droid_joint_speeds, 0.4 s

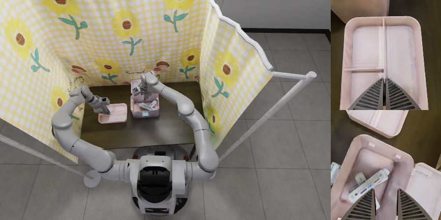R joints 18 5 -97 -48 11 -23 67, 620 138 168, 18 18 -97, 86 46 24, 45. L joints -34 66 133 -74 -32 -1 -62, 508 409 93, 3 -26 -97, -100 -9 0, 2. Camera -155 -40 1425, 47 0 -88, 2 -100 1

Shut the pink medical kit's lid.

[-0.07, 0.09, 0.18, 0.28, 0.16, -0.46, -0.10, 0.63, -0.07, -0.03, 0.13, 0.00, -0.05, -0.02, 0.04, 1.00]
